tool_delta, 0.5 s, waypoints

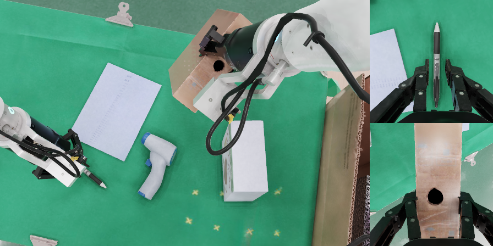R 55 614 309, -26 89 37, -77 -42 48, 47. L -237 858 163, 27 96 -12, -62 7 -78, 25. Camera 895, 0 95 30, 100 0 0

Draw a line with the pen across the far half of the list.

R499500499499500500454 L502500524503503500475
